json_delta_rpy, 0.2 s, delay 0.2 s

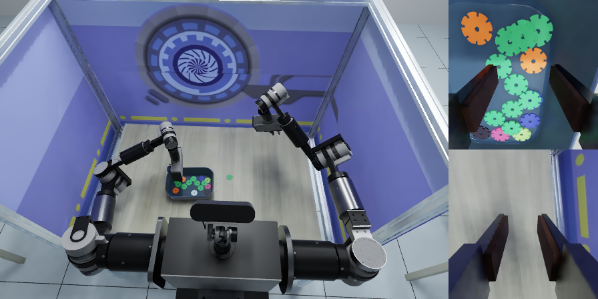R 593 -231 271, 27 -36 -89, -14 -93 33, 23. L 451 237 64, 0 0 -100, 99 11 0, 42. Camera -195 -14 1281, 56 2 -83, 4 -100 0

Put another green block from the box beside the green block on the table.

{"right": {"grip": 0.33}, "left": {"position": {"x": -0.3, "y": 1.3, "z": -1.5}}}
